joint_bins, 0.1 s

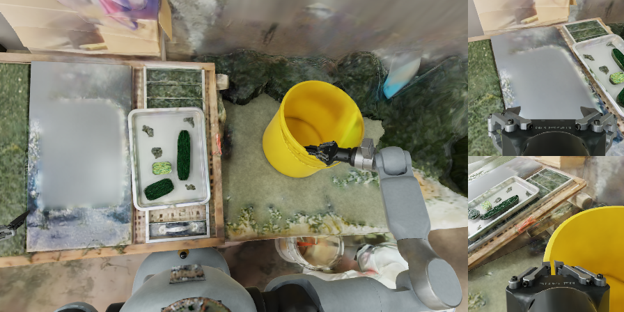R joints -126 -3 81 77 56 -4 -70, 470 -449 289, 42 67 -62, 85 -52 1, 7. L joints 143 -53 -114 -122 -53 36 52, 294 465 318, 75 -30 -59, -36 -93 1, 102. Camera 134 13 1106, 35 -21 -91, -8 -98 19

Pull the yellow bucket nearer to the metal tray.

131 139 131 143 121 120 130 0 128 128 128 128 128 128 128 255
